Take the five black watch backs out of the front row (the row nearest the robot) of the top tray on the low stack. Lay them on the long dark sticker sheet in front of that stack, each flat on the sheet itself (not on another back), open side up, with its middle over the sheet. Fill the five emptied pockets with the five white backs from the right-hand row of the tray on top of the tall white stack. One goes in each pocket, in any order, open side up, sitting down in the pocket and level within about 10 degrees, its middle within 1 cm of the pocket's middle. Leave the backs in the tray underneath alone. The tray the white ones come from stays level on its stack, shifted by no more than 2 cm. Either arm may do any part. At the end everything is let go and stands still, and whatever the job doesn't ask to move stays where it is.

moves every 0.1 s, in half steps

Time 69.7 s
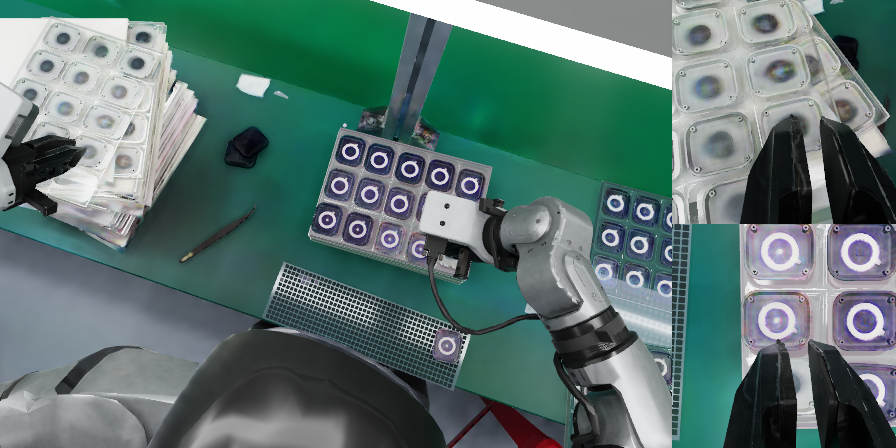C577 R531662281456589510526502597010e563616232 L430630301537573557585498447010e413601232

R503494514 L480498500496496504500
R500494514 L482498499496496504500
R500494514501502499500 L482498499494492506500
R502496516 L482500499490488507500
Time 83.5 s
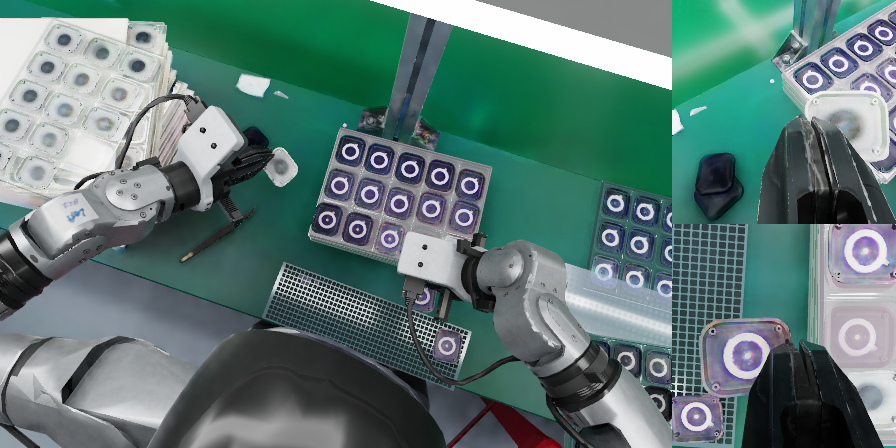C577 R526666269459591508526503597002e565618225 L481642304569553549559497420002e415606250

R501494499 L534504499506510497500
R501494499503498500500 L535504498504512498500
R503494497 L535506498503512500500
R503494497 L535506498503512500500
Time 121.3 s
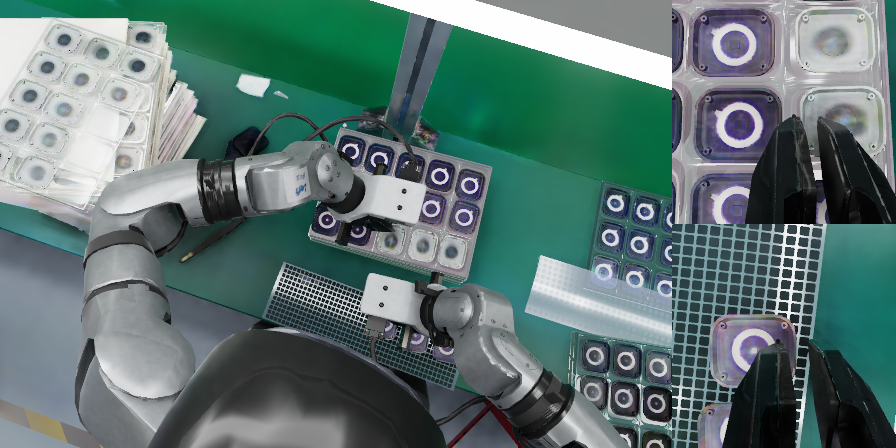C577 R516677261456589509522501597011e561626220 L519668287558580484474499404008e451621281

R499488501 L499488501
R499480501 L500480500
R500474503 L504472501
R499470501 L504468501
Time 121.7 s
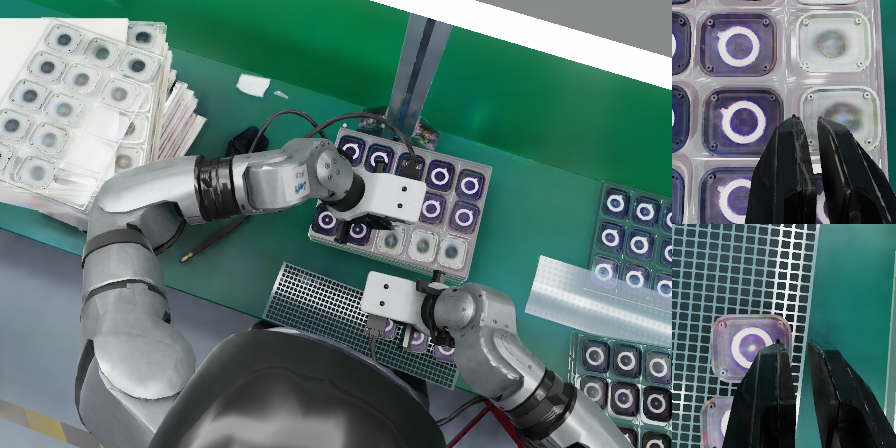C577 R516675261457590510523500597011e561625220 L519666287557580484474500404008e451621281

R497470500 L501470501
R497476500 L494472500495492485500
R499482501 L490474502494484472500
R499486504500500503500 L489474503493478461500
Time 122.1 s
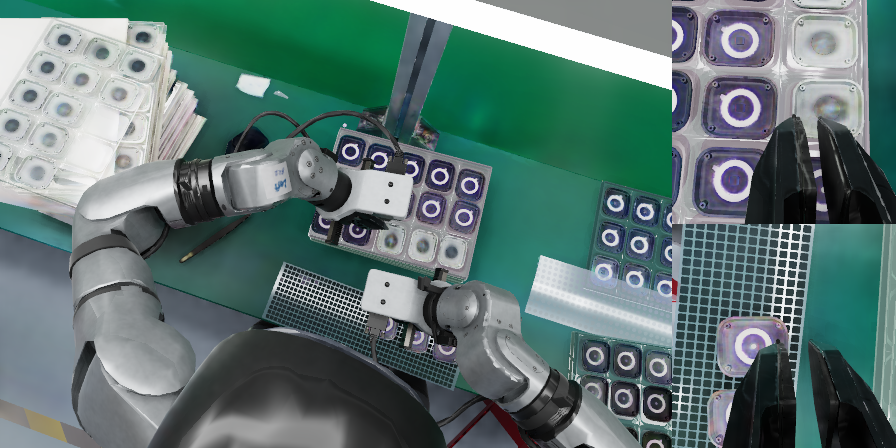C577 R516672261457590510523500597011e562624221 L517664287562577484478497402008e447621280

R497486506 L494468503495476456500
R496488507 L490464507499482466500
R496488507 L487462510501488476500
R495488509 L485464510502492483500
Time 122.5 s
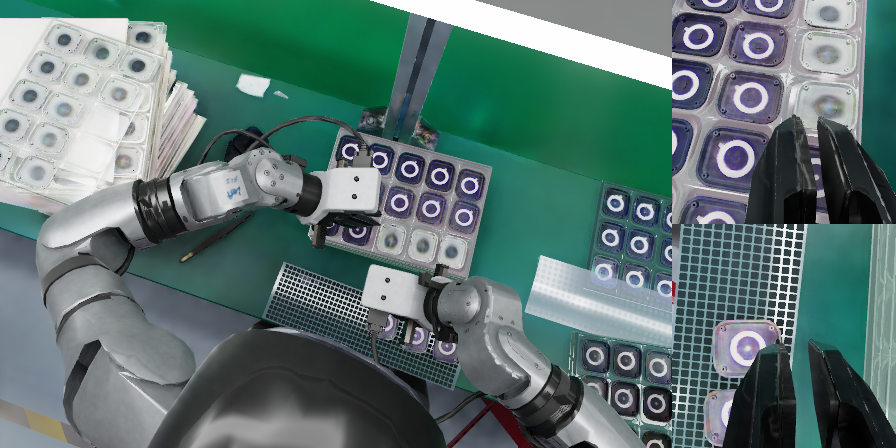C577 R516670262457589510523500597011e562624222 L513660288577563491490498401008e436622273

R495490509 L479470505500492486500
R496490510500502503500 L476472505501492487500
R497490509 L478472506501492487500
R499490510 L478472506501492487500
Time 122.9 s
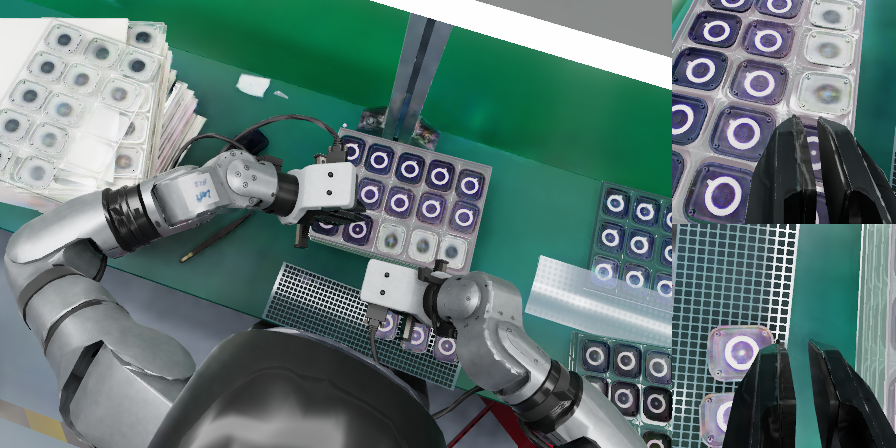C577 R515669264456589511524500597011e561624223 L508657288581559495495498400008e431620269

R497490509 L480474506500494489500
R497492509 L479474508501492490500e477492478
R496492510 L479474508500492492500e478492476
R496492510 L475474509501490493500
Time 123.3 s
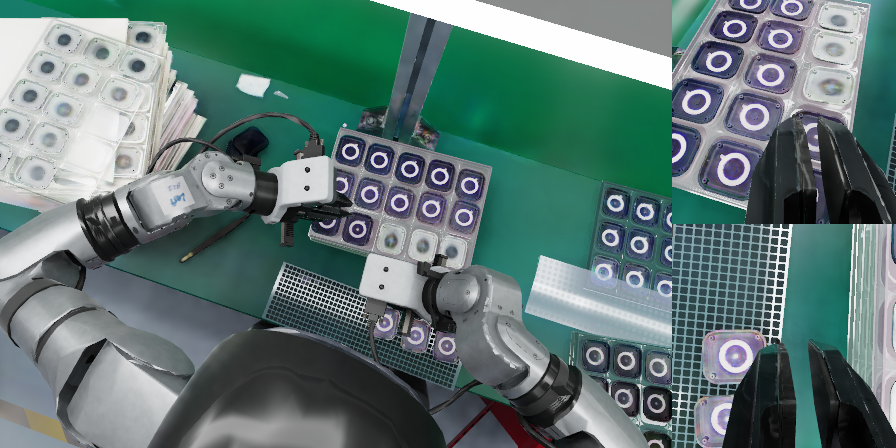C577 R515668265456589511524500597011e561624225 L505655290583556499500498400008e427619266

R497492511 L473474510501490493500
R497492511 L473474508501490493500
R497492511 L475474509501490490500
R497492511 L475474509503488491500
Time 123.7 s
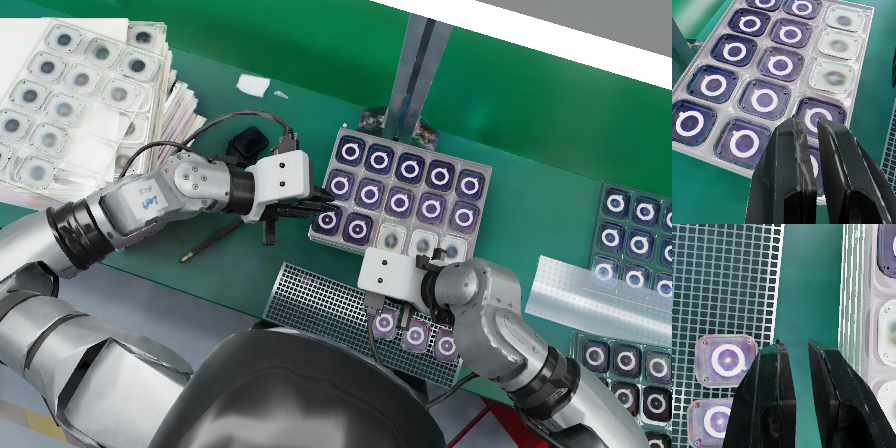C577 R515667267456589511524500597011e560623227 L499651291584553504507498400008e423614262

R497492511 L478476509503490491500
R497492511 L479476510501490496500
R497492511 L478476512501490496500
R497492511 L475476512501488499500
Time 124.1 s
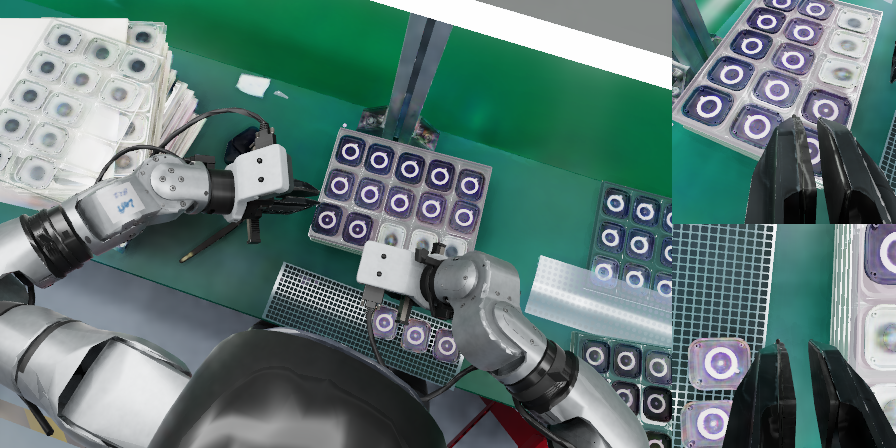C577 R514667269456589511524500597011e560623228 L494649292585552510513498401008e420610259

R497492511 L473476513501488499500
R497492511500502503500 L473474513501488499500
R496492513 L473476513501488499500
R496492513 L473474513501488499500
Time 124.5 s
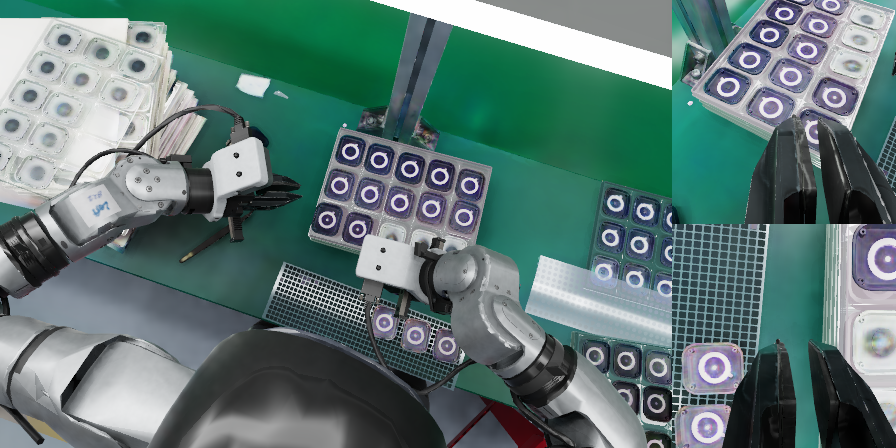C577 R514666270456589511524500597011e559623229 L488647293583553516520497402008e417606255

R497492511 L479476513503490500500
R497492511 L478478515501490501500
R496492513 L475480515500490503500
R496490513 L471482513499488504500
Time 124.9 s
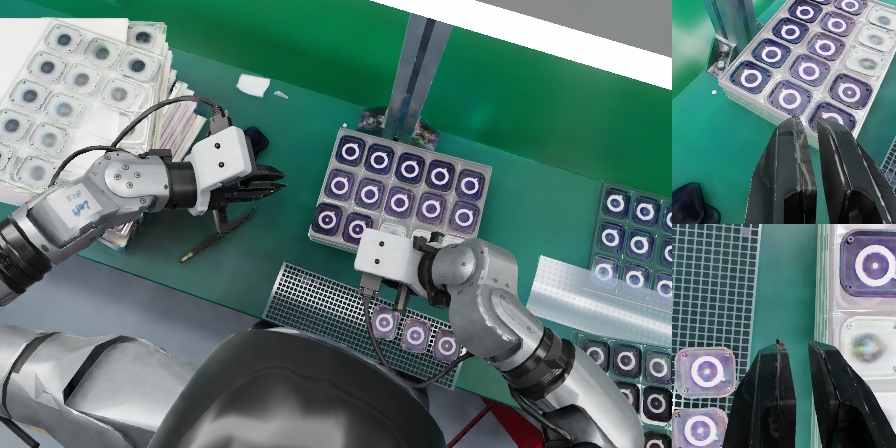C577 R514666272456589511524500597011e559623231 L485644296581554521526499403008e416604253

R497492514 L469482512499488504500
R497492514 L471482513499488504500
R497492514 L471482513499488504500
R496490513 L469484512497488503500
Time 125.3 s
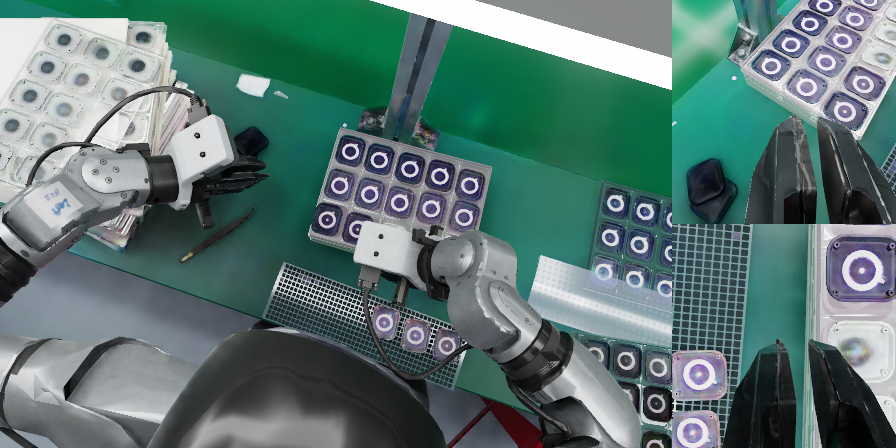C577 R513665274456589511525500597011e558622232 L479641298578557527533499406008e415603249

R496490513 L472486509497490503500
R496492513 L472488509497490503500
R496492513 L471488511496490504500
R496492513500502503500 L466488512496488504500
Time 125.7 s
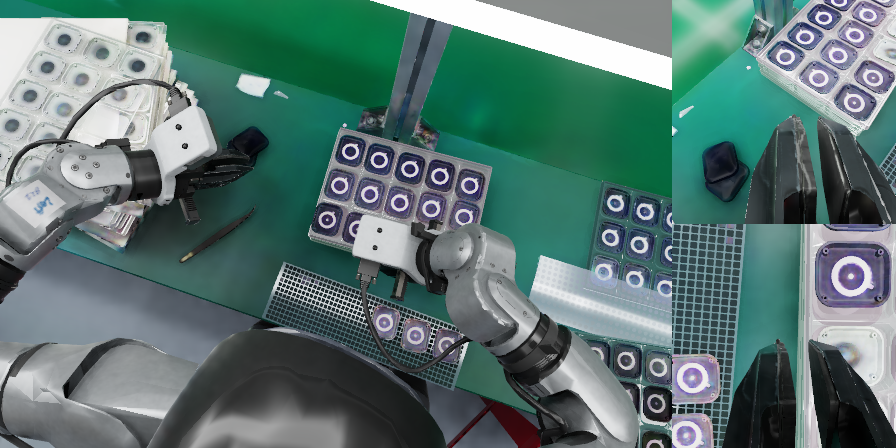C577 R513665275456589511525500597011e558622234 L474639300575559530538499407008e414603247

R496490513 L466488515496488507500
R497490514 L464488515496486507500
R496490516 L465488514494486506500
R496490516 L465488514496486504500
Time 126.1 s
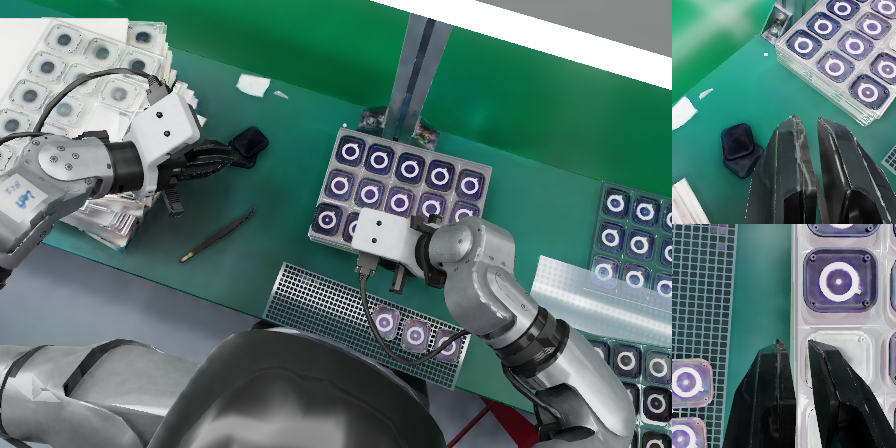C577 R513664277456589511526500597011e557622235 L469637302571562534543500410008e414602246

R496490513 L469490512496488504500
R497492511 L468490513496488504500
R496490513 L465490514496488504500
R496490516 L464490515494488506500
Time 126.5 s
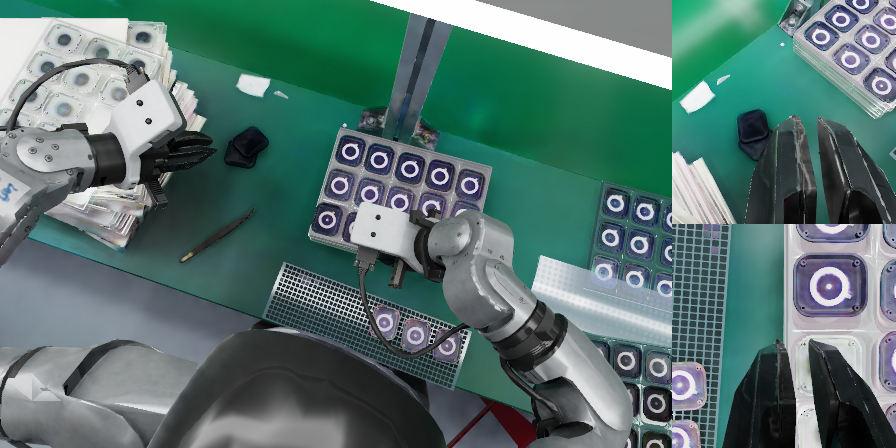C577 R513664279456589511526501597011e556621236 L465635304567564537548500412008e414601245

R496490516 L464490515494488506500
R496490516 L462492516494486506500
R496490516 L462490516494486506500
R496490516 L464490515494488506500
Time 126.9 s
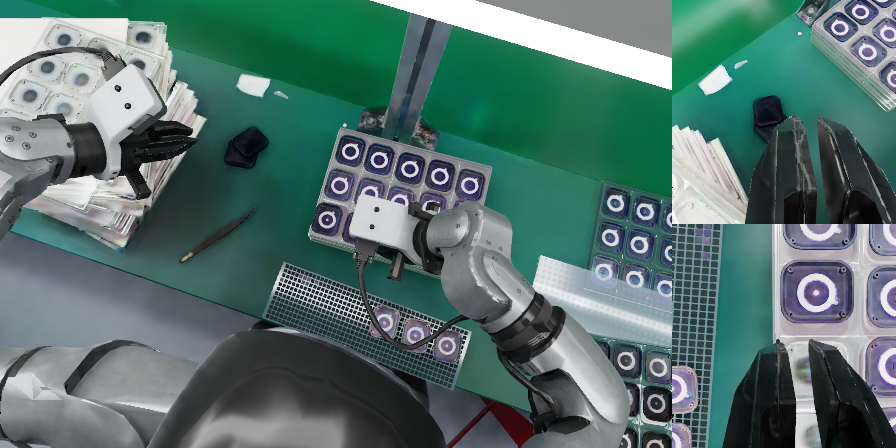C577 R512663281456589511526500597011e556621238 L459633306563567539554499416008e414600246

R496490513 L468492513497490506500
R496490513 L466492515497488506500
R495490514 L464492515497488506500
R496490516502502504500 L459492516494486506500
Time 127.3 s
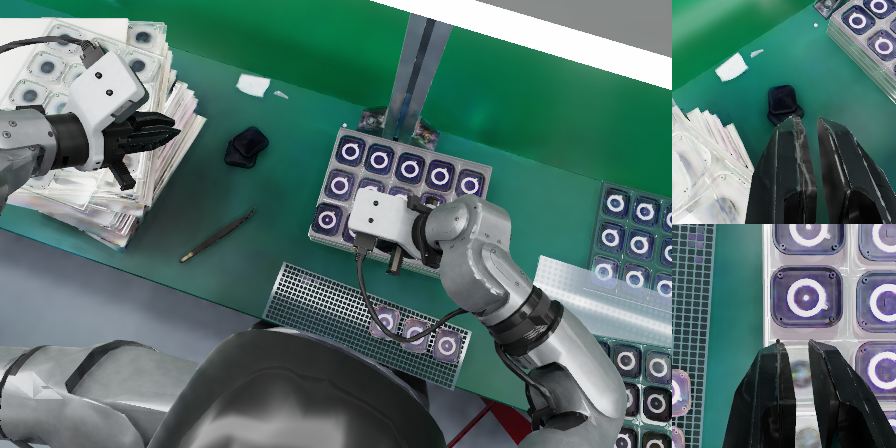C577 R512663282456589511526501597011e555620239 L454632308559570541558499419008e414599246

R496490516 L461492518494486506500
R496488516 L461492518494486506500
R496488516 L462492516496486507500
R496488516 L459492516496486507500
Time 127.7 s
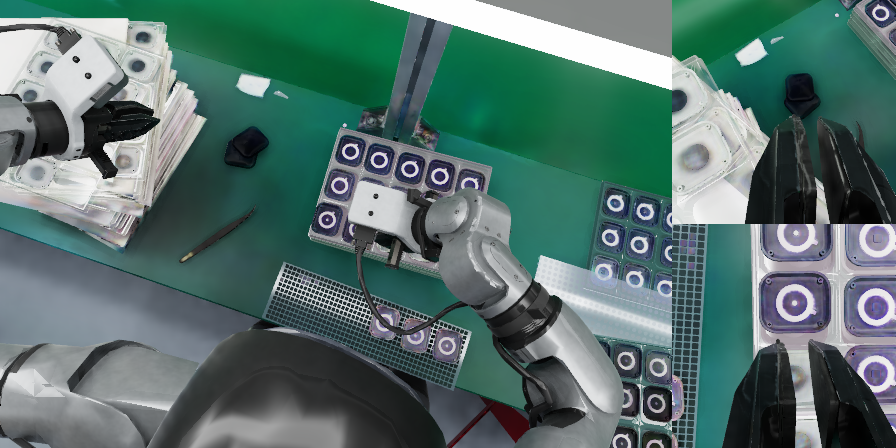C577 R512663284455589512527501596011e554620240 L449631310554573543563499423008e414597247

R495490514 L466494515497488506500
R495490514 L465494516496488504500
R495490514 L465496516496488504500
R495490514 L462496516496486504500
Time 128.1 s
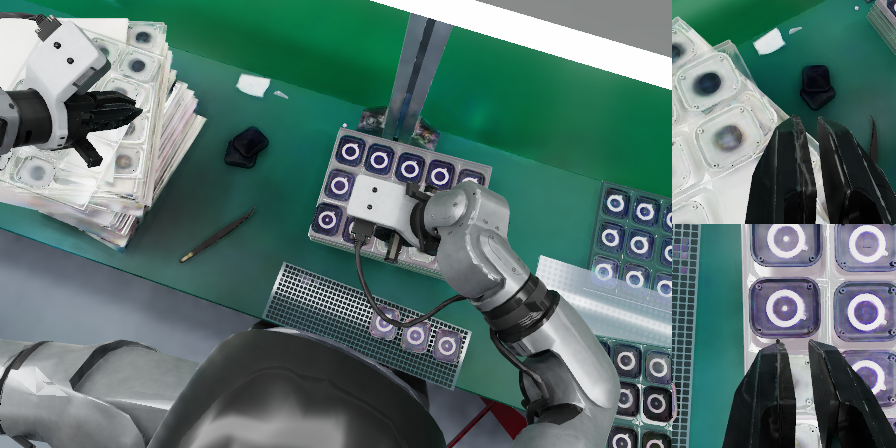C577 R511663286455589512527501596011e553620241 L444630313549575544568499426008e415596249

R495490514 L462498516496486504500
R495490514 L466496515496488504500
R496492513 L468498513496490504500
R496492513 L469498512497490503500
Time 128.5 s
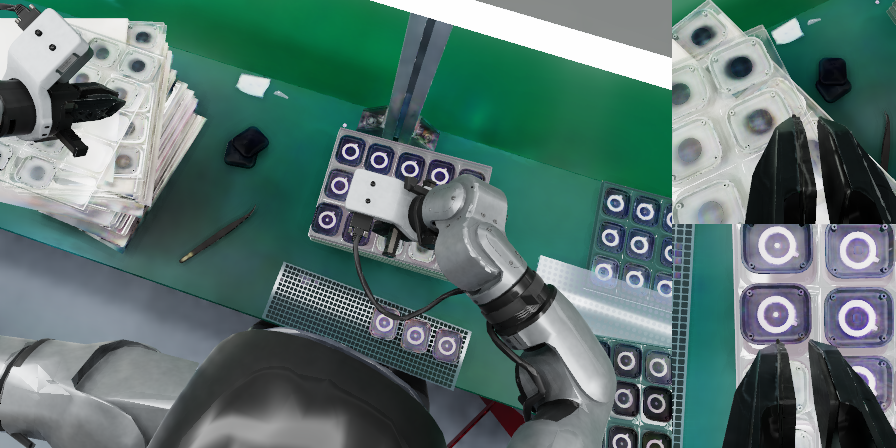C577 R511662287455589512527501596011e552619242 L439630315545577545572499430008e415595250

R496492513 L472498512497490503500
R495490511 L476496510497490503500
R496490510 L478498509497492503500
R496492507 L480498506497492503500
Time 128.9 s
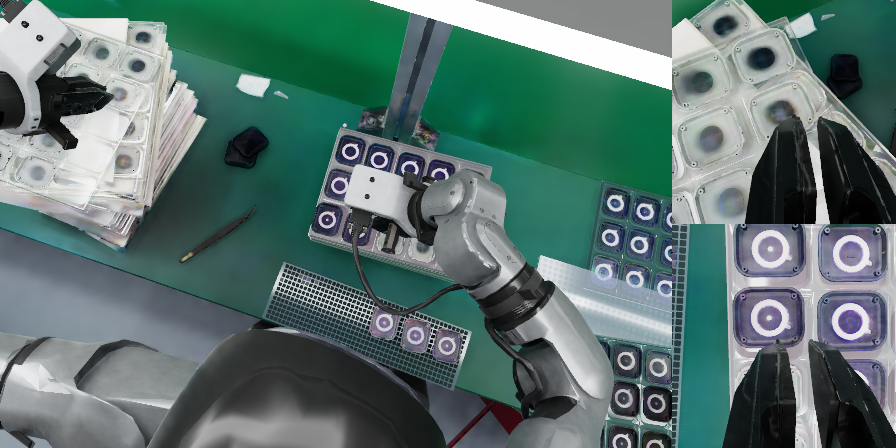C577 R511662288455589512527501596011e552619243 L436629316542578546574499433008e415594251

R496492507 L482500507496486504500
R495492509 L483500506493480507500
R496494510501500501500 L482500507492476506500
R496496507 L486500506493478504500
